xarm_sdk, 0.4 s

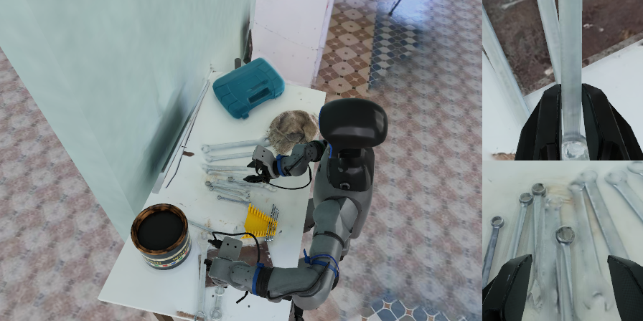R 261 -83 66, 85 -1 -52, -1 -100 1, 50. L 244 262 69, 8 -27 -96, -99 5 -10, 12. Camera 121 562 980, 15 -59 -79, -97 -24 0
right.set_servo_cartesian([260.8, -82.7, 66.1, 179.1, -58.7, 0.4])
right.set_gripper_position(518)
left.set_servo_cartesian([243.8, 261.7, 69.0, -174.0, -15.3, -94.3])
left.set_gripper_position(125)

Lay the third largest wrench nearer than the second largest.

right.set_servo_cartesian([260.7, -82.7, 59.5, 179.2, -57.3, 0.1])
right.set_gripper_position(246)
left.set_servo_cartesian([237.2, 269.3, 63.5, -175.5, -15.2, -92.4])
left.set_gripper_position(0)
